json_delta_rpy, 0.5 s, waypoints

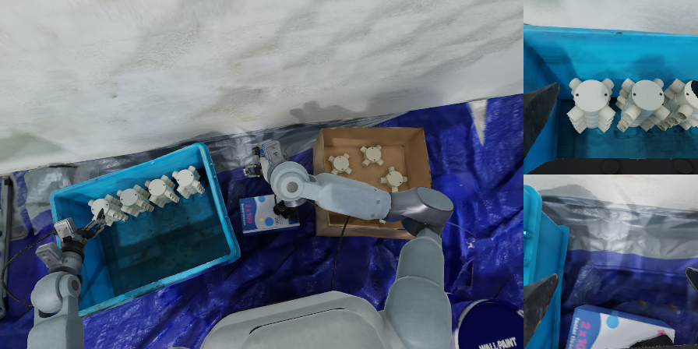R 503 -42 343, 51 14 -85, 17 -98 -5, 101. L 449 533 323, 78 1 -62, 10 -99 12, 101. Camera 162 28 1364, 28 -6 -96, -21 -98 0

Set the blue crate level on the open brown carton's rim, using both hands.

{"right": {"position": {"x": -9.0, "y": 178.0, "z": 8.1}, "rotation": {"roll": -1.4, "pitch": 3.3, "yaw": -1.5}}, "left": {"position": {"x": -33.6, "y": 141.9, "z": 6.7}, "rotation": {"roll": -1.1, "pitch": 0.7, "yaw": 2.0}}}
